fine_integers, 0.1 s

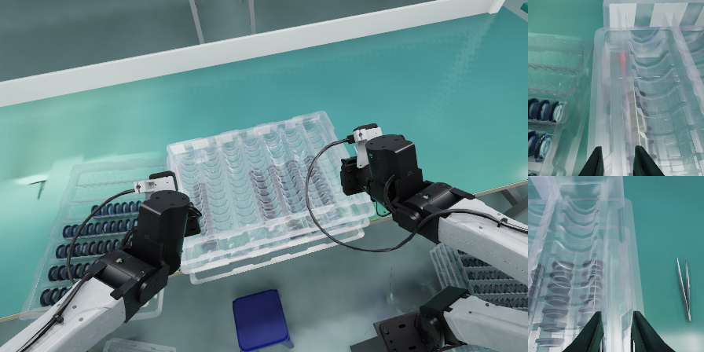R 347 -244 168, 84 1 -54, 1 -100 -1, 20. L 341 152 170, 85 1 -53, 1 -100 0, 19. Camera 2 7 699, 56 -9 -82, -23 -97 -6
34659,-24428,16761,-27482,-140,-14983,1953,34142,15186,17035,-27404,-61,-15204,1935

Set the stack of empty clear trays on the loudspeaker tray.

34455,-24316,15427,-27588,-201,-14907,0,33649,15577,15780,-27229,-287,-15212,0
